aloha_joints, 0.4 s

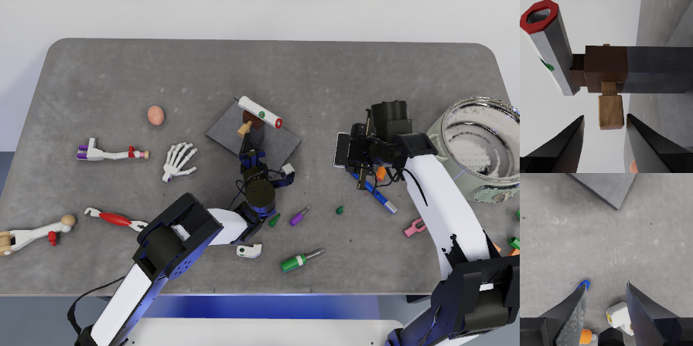R joints 9 97 81 -42 -10 -75, 427 -212 154, 46 23 -86, 89 -12 44, 31. L joints -46 138 73 72 -57 94, 478 21 102, 98 19 1, 2 -2 -100, 34. Camera -1 4 928, 43 -2 -90, 0 -100 2
[-0.812, 2.414, 1.280, 1.257, -1.000, 1.637, 0.39, 0.161, 1.695, 1.420, -0.728, -0.166, -1.304, 0.35]

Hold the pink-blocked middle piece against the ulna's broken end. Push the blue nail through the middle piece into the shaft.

[-0.943, 1.975, 0.887, 0.918, -1.088, 1.378, 0.25, -0.123, 1.513, 1.086, -0.656, -0.352, -1.445, 0.34]
